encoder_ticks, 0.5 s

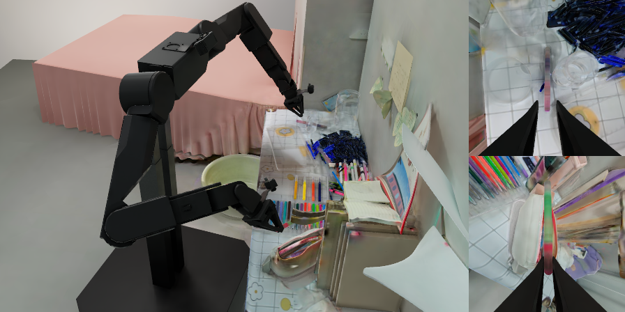R joints -11 49 35 -116 -6 13 53, 513 -232 144, 73 12 -67, 65 -43 63, 12. L joints 41 -86 -95 79 94 -4 -5, 399 601 61, 50 4 -86, 8 -100 0, 27. Torso joints 60. Base. Camera 718 -1202 1067, -27 78 -56, 94 33 0
1919,2600,2443,729,1974,2197,2646,12,2510,1074,963,2945,3119,1999,1987,27,60,0,0,2048

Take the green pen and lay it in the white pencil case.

1913,2610,2461,756,2038,2211,2625,0,2504,1089,959,2931,3121,1997,1998,28,60,0,0,2048
